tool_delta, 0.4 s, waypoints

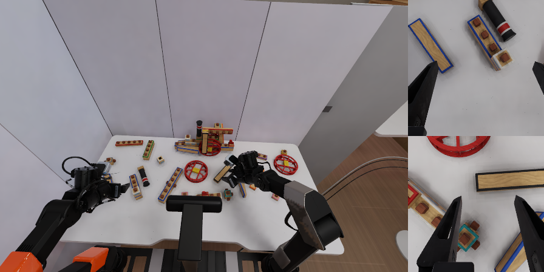R 131 699 424, -49 73 48, 70 0 72, 53. L -331 633 334, 3 72 69, 100 0 -5, 97. Camera 808, 3 72 70, 100 -4 0

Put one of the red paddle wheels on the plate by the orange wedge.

R559465637535502466499
